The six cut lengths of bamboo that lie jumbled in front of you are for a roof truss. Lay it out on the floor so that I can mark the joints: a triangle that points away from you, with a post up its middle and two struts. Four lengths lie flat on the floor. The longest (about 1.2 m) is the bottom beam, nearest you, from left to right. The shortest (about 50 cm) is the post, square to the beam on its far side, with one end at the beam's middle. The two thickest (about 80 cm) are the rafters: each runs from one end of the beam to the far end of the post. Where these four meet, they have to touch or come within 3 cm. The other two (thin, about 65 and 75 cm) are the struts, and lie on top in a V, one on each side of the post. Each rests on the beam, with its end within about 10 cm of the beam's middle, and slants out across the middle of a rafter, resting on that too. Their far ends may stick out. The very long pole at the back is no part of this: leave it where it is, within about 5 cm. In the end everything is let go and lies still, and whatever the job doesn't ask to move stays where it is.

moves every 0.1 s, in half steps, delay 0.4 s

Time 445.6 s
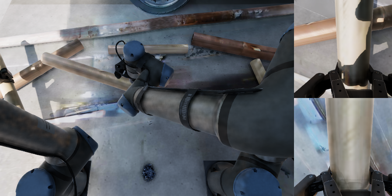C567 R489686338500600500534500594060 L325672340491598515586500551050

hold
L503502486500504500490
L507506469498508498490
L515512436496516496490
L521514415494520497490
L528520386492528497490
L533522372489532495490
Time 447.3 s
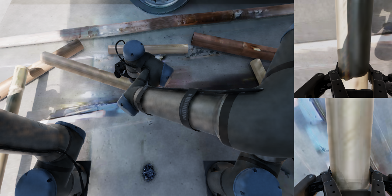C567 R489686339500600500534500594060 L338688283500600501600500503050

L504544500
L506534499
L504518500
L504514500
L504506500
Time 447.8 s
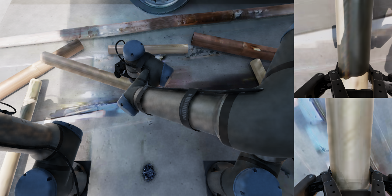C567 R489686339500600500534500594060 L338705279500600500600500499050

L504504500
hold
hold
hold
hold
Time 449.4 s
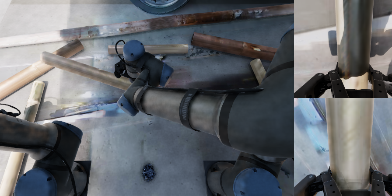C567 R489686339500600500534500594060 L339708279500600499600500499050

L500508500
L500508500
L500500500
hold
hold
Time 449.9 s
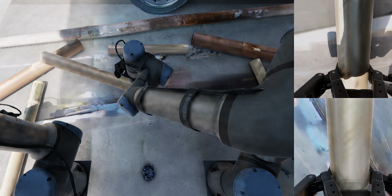C567 R489686339500600500534500594060 L339709279500600500600500499050

hold
hold
R506496483500496500490 L498502500500500502538
R513492468500494500490 L498500500500500502538
R525488435500488500490 L500500500500500502538
R533486414500484500490 L502500500500500500530
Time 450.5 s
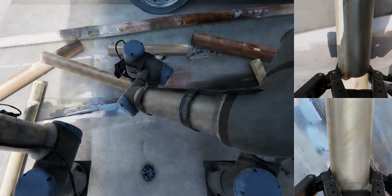C567 R489686339500600500534500594060 L339709279500600499600500499050

R548490380500478500490 L500478500500500500518
R554494366500474500490 L500456500500500500506
R559502355500472500490 L498418502
R557502357500472500490 L497398506
R556526363500474500490 L483392546500512502500
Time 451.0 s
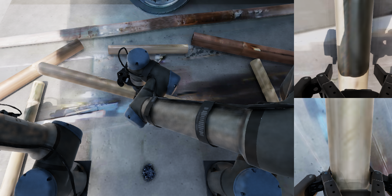C567 R495684323500600500525500597060 L339709279500600500600500499087

R554546368500476500490 L470406582500524502500
R535576414500484500490 L460440619500534500500
R516588458500492500490 L458466631500538500500
R502586496 L457492641500540500500
R504572498 L457498641500540500500
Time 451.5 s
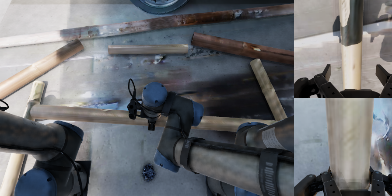C567 R509688291500600500504500600060 L336688286500600500600500493087

R502548500 L454502640500540500500
R504536500 L455500642500540500500
R502522500 L456502639500540500500
R502516500 L457502641500538500500
R502508500 L457502641500540500500
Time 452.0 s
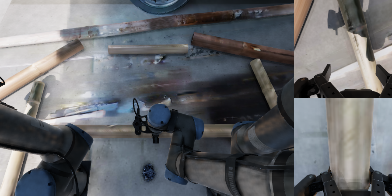C567 R510705286500600500500500600060 L326684317500600500593500463087

R502504500 L457502641500540500500
L462510621500534500500
L468520602500528500500
L479524571500520500500
L485522552500516500500
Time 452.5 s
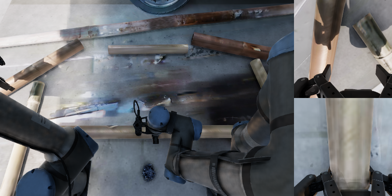C567 R510708286500600500500500600060 L315683350499600500576500435087

L494514523500506498500
L499506510
hold
hold
hold
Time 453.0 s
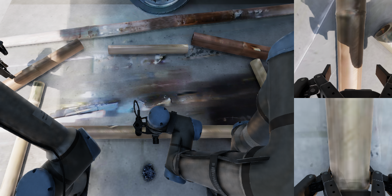C567 R511708286500600500500500600060 L310687366499600500565500424087

R500500500500500500528
R500500500500500500528
R500500500500500500528
R500500500500500500522
R500478500500500500509
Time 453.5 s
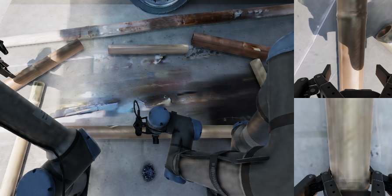C567 R511708286500600500500500600060 L310687366500600500566500425087

R500456498
R498416502
R497392506
R494394555
R492414599
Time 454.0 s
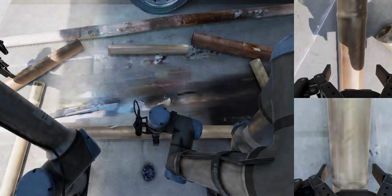C567 R511703285501600500500500600087 L310688366500600500566500425087

R491452640
R491472646
R492494650
R492498650
R490502652
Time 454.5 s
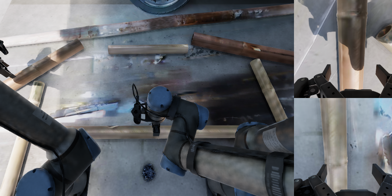C567 R510684300500600500500500600087 L310688366500600500566500425087

R492500652
R492500652
R492500652
R492502652
R492500652
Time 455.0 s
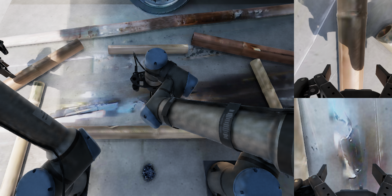C567 R507684336500600500500500600087 L310688366500600500566500425087

R492502652
R492500652
R492502652500498500500
R492502652
R492508652
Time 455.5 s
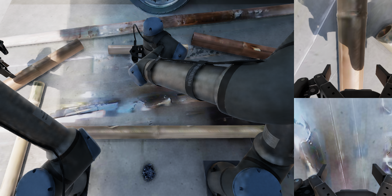C567 R505683371500600500500500600087 L310688366500600500566500425087

R492510650
R495526627
R495536603
R499540566
R497534549
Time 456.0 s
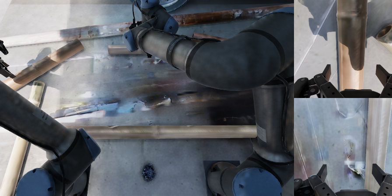C567 R503684406500600500499500600087 L310688366500600500566500425087

R500520520
R499510508
hold
hold
hold
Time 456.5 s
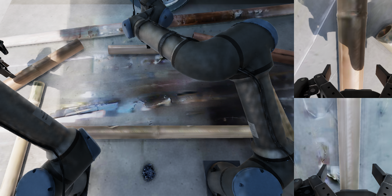C567 R502692422500600500499500600087 L310688366500600500566500425087

R500514500 L500514500
R500532502 L500528500
R500556500 L500548500
R500570500 L500556498
R502566498 L500562498
R502558500 L502562498
R502544498 L500554498
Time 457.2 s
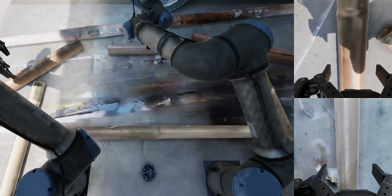C567 R502696422500600500499500600087 L310692366500600500566500425087

R500536500 L500546498
R500524498 L500532500
R500518498 L502526498
R500508500 L500518498
R500506500 L500514498
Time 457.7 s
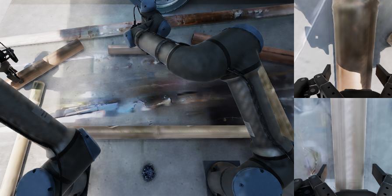C567 R502708422500600500499500600087 L310705366500600500566500425087

R500504500 L500506500
hold
hold
hold
hold
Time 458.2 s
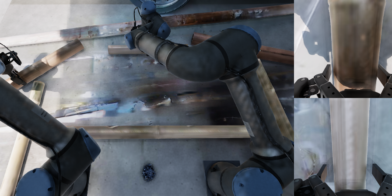C567 R502710422500600500499500600087 L310709366500600500566500425087

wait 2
R500500500500498500460 L500500500500500500460
R500500500500498500460 L500500500500500500460
R500500500500498500460 L500500500500500500460
R500500500500500500460 L500500500500500500460
R500500500500500500460 L500498500500500502460
R500500500500500500460 L500498500500500502460
R500498500500500500460 L500490500500500500460
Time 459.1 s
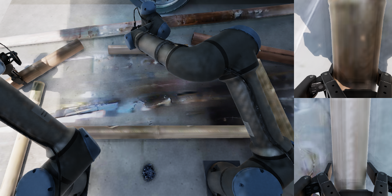C567 R502710422500600500498500600055 L310709366500600500566500425067

R500498500500500500460 L500480500
R500490500 L498456500
R500480500 L496438500
R500456500 L496412500
R498436502 L496396502
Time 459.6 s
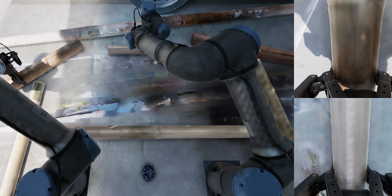C567 R502710422500600500499500600052 L311708366501600499566499424067

R498410502 L496404502
R498394502 L496426502
R498402502 L498462500
R498424502 L496480502
R498460502 L498494500
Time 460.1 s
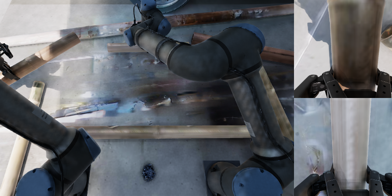C567 R503701422501600499499501600052 L311690366500600500566499424067

R498478502 L498496500
R500492502 L498496500
R500494502 L498496500
R500494502 L498496500
R500496500
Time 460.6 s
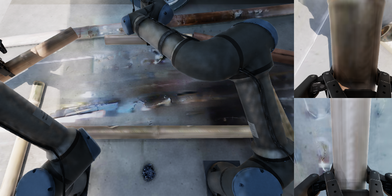C567 R502687422500600499499501600052 L311686366500600500566500424067

hold
hold
hold
hold
R501496490500506500490
R504492481500514500490
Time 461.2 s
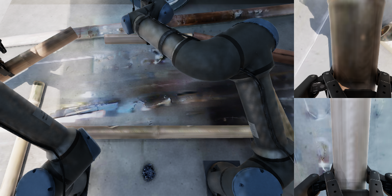C567 R502686422500600500499500600052 L310685366500600500566500424067

R506486463500528500490
R509486451500538500490
R511488432500550500490
R514494422500556500490
R515498416500560500490
R515498416500562500490
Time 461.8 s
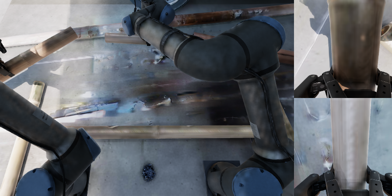C567 R504685416500600500514500599052 L310685366500600500566500424067

R515498416500562500490
R515498416500562500490
R515498416500560500490
R515498418502562500490
R515500416502562500490
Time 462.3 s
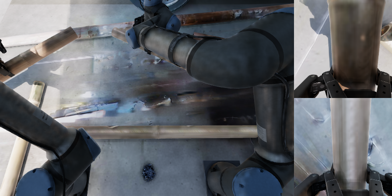C567 R508684398500600499558500581052 L310685366500600500566500424067

R515500416500562500490
R515504416500560500490
R515506418500560500490
R516534420500558500490
R514558426500556500490
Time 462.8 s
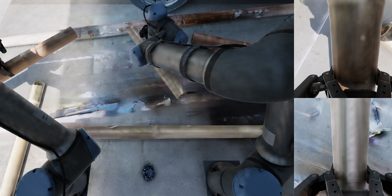C567 R512684378500600500590500544052 L310685366500600500566500424067

R509584453500536500490
R504590479500516500490
R500584498
R502568498
R502546498
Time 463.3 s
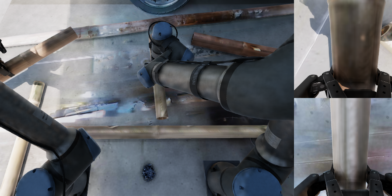C567 R515692361500600500600500501052 L310685366500600500566500424067

R502536498
R500522498
R500518498
R500508498
R502506498
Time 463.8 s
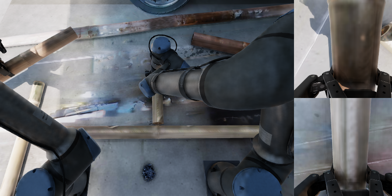C567 R515707361500600500600500500052 L310685366500600500566500424067

R502504498
hold
hold
hold
R500502500500500500535 L516498500
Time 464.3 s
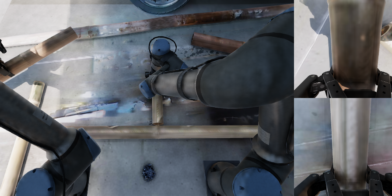C567 R515708361500600500600500500052 L310685366500600500566500424067

R500502500500500500535 L532496503
R500500500500500500535 L569492505
R500500498500500500528 L591490506
R500478500500500500515 L623494507500498500490
R500456500 L638498508
R502414502 L652500508
R505390506500498500500 L652498508500498500490
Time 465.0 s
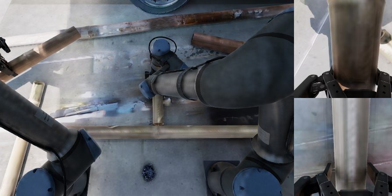C567 R515708361500600500600500500084 L321684366500600500566500425067

R546390521500488500500 L652500508
R586410537500478500500 L649500506
R626446549502470502500 L649500506500498500490
R632468552502468502500 L650500508
R642490553500466500500 L652500508
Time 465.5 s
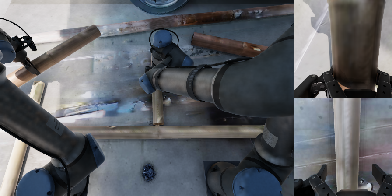C567 R517691361500600499600500503087 L354683368500600500567500426067

R642494553500466500500 L650500508500498500490
R641496556500466500500 L649500506
R640498554500466500500 L649502506
R640498554500466500500 L651504506500498500490
R642498553500466500500 L651506506
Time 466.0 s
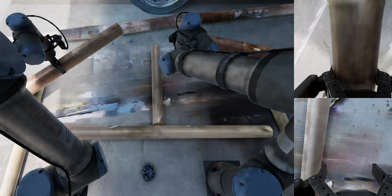C567 R548684373500600500596500528087 L388683369500600500568500427067

R642500553500466500500 L643528505
R642500553500466500500 L635550504500498500490
R642500553500466500500 L585578503
R642498553500466500500 L540592500
R642498553500466500500 L504586498
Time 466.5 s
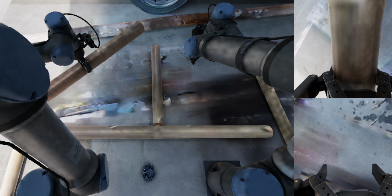C567 R581684385500600500585500553087 L423684371500600500569500428067

R642500553500466500500 L504572498
R642500553500466500500 L504548498
R642500553500466500500 L504538498
R644500553500466500500 L502522498
R644500553500466500500 L502518498
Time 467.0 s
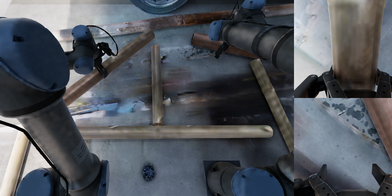C567 R614684397500600500567500574087 L433702371500600501570501429067

R644500551500466500500 L502510498
R642500551500466500500 L502508498
R623506545500470500500 L502504498
R605510539500474500500 L502504498
R573514526500482500500
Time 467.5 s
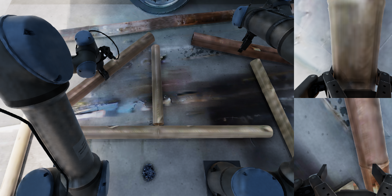C567 R647684410500600500544500590087 L433707371500600501570501429067

R554514518500488500500
R527508507
R513502505
hold
hold
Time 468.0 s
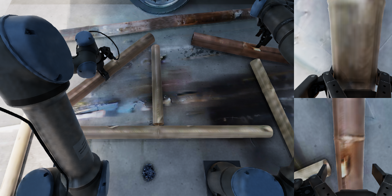C567 R669686418500600500526500596087 L433707371500600500570500429067

hold
hold
R500514500 L500500500500500500520
R500528498 L500500500500500500520
R500548498 L500500500500500500520
R500558498 L500498500500500500515
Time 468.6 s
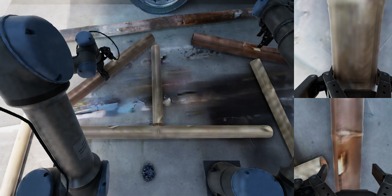C567 R670686418500600500526500597087 L433707371500600500570500429067

R500566498 L500478500
R500566498 L500456500
R500558498 L498418498
R500548498 L494396499
R500534498 L462398468502492500500
